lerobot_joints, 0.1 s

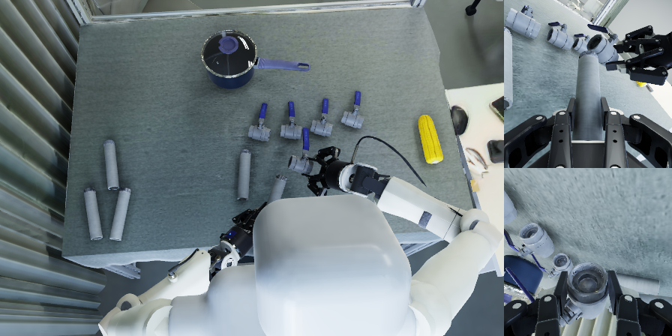R joints -34 -41 67 -98 -118 10 -32, 403 -119 94, 46 48 -75, -88 38 -30, 43. L joints -1 23 -59 -98 -30 10 6, 300 -2 74, 68 -67 -29, -42 -68 59, 33. Camera -6 54 1277, 33 -1 -94, -7 -100 -1
{"right_j1.pos": -34.1, "right_j2.pos": -40.9, "right_j3.pos": 66.9, "right_j4.pos": -97.9, "right_j5.pos": -118.3, "right_j6.pos": 10.2, "right_j7.pos": -32.1, "right_grip.pos": 49, "left_j1.pos": -1.1, "left_j2.pos": 23.2, "left_j3.pos": -58.5, "left_j4.pos": -98.0, "left_j5.pos": -29.5, "left_j6.pos": 9.9, "left_j7.pos": 6.1, "left_grip.pos": 37}

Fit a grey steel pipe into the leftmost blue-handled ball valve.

{"right_j1.pos": -33.3, "right_j2.pos": -43.7, "right_j3.pos": 66.3, "right_j4.pos": -99.3, "right_j5.pos": -114.4, "right_j6.pos": 10.8, "right_j7.pos": -23.9, "right_grip.pos": 0, "left_j1.pos": -0.3, "left_j2.pos": 23.5, "left_j3.pos": -55.9, "left_j4.pos": -96.0, "left_j5.pos": -22.2, "left_j6.pos": 0.7, "left_j7.pos": 8.5, "left_grip.pos": 0}
